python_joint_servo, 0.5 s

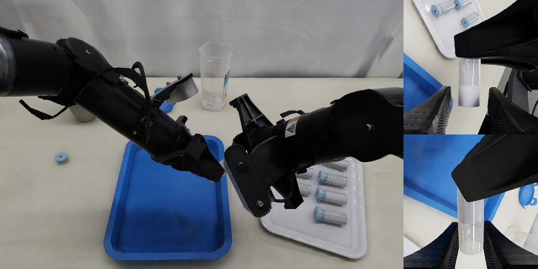R joints 33 83 -47 16 23 -107, 284 -71 166, 41 44 -80, 65 47 60, 22. L joints -28 105 -67 -60 58 50, 261 -24 173, -15 -73 -67, -63 -45 63, 35. Camera 19 -16 506, 68 0 -73, 1 -100 1
right.servo_j([0.582, 1.443, -0.821, 0.284, 0.402, -1.867])
right.gripper.move(0.022)
left.servo_j([-0.484, 1.825, -1.174, -1.043, 1.005, 0.881])
left.gripper.move(0.035)

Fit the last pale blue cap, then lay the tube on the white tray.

right.gripper.move(0.000)
left.servo_j([-0.345, 1.716, -1.020, -0.950, 1.029, 0.909])
left.gripper.move(0.036)
